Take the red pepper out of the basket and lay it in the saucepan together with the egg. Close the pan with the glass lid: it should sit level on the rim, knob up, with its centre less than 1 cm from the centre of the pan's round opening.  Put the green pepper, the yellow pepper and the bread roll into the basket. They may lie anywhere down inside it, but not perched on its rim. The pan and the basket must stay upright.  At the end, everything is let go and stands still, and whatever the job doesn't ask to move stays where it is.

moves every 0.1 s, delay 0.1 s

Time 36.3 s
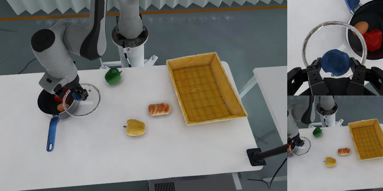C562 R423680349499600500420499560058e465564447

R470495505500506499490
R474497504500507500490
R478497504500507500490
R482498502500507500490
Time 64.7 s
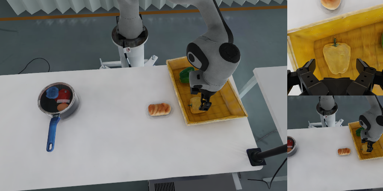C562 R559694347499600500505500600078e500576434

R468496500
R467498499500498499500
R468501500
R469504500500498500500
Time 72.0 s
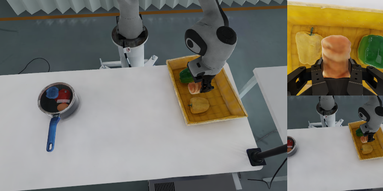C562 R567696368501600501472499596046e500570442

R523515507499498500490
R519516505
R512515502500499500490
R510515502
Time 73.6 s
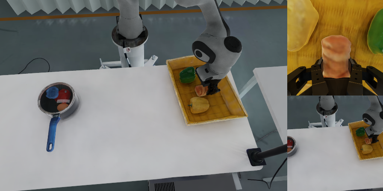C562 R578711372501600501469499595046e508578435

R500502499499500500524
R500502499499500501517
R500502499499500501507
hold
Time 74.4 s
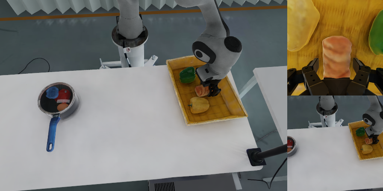C562 R578712372500600500469500595070e508578436

hold
R500491499
R500481500
R500464501
R499454503
R498455503501500499515
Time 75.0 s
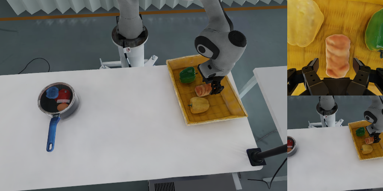C562 R578700371500600499469501595070e506574439

R498461503501500499515
R499475502501500500512
R500482502
R500492502
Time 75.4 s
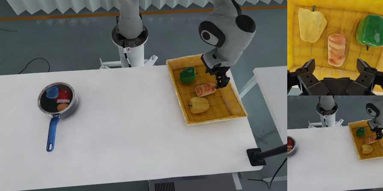C562 R578687371500600500469500595085e503569445

R500498502
hold
hold
hold
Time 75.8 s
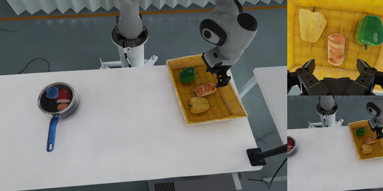C562 R578687371499600500469500595085e503569445

hold
hold
hold
hold
hold
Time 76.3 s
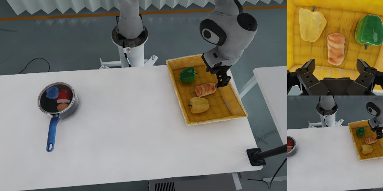C562 R578687371500600500469500595085e502569445

hold
hold
hold
hold
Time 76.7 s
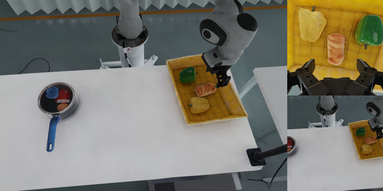C562 R578687372500600500469500595085e502569445

hold
hold
hold
hold
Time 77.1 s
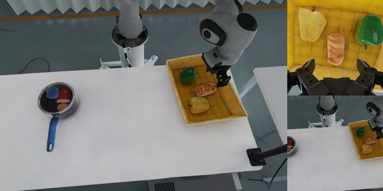C562 R578687372500600500469500595085e502569445

done
